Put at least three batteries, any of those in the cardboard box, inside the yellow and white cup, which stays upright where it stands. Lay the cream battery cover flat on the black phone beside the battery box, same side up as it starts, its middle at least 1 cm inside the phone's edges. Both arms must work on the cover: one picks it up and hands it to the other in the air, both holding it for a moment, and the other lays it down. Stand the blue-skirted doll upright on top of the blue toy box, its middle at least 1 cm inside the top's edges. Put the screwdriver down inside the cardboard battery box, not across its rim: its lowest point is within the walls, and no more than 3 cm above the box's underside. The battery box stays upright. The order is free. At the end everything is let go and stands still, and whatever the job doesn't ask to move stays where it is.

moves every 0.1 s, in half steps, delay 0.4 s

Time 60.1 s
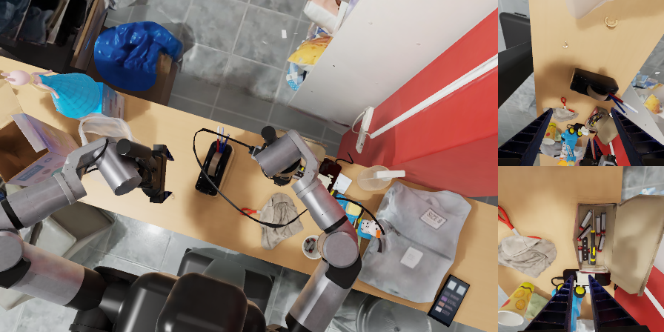C584 R527805276509600497538500592024e548731224 L439778268518598500502499600092e377685229

hold
hold
hold
hold
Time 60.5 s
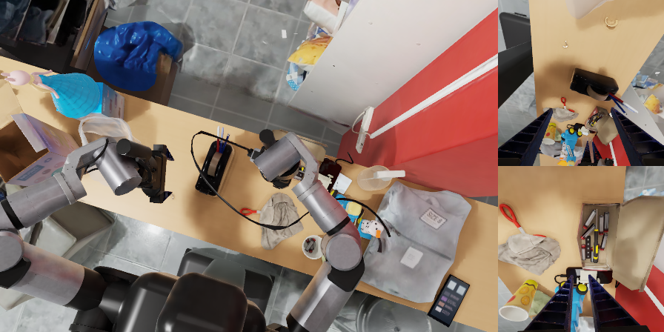C584 R526802274509600497538500593024e550728223 L439778268518598500502499600092e377685229

hold
hold
hold
hold
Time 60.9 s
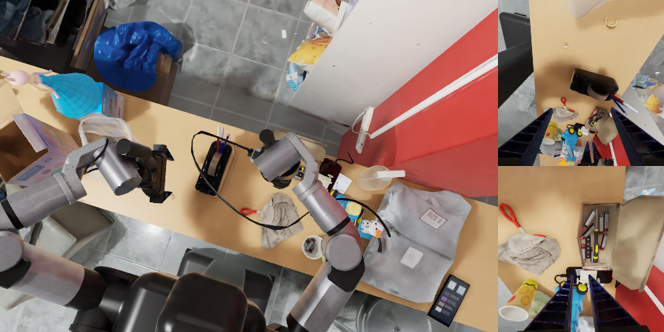C584 R526802274509600497538500593024e550728223 L439778268518598500502499600092e377685229

hold
hold
hold
hold
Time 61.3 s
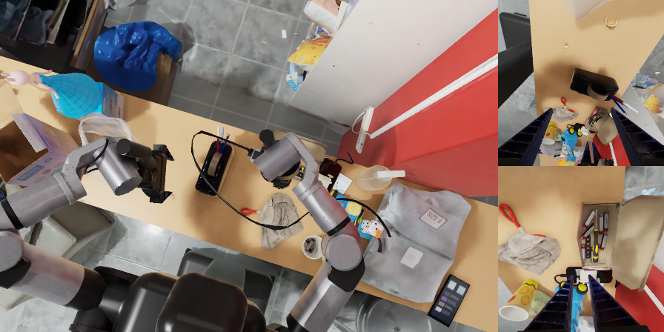C584 R527802274509600497538500593024e550728223 L439778268518598500502499600092e377685229

done
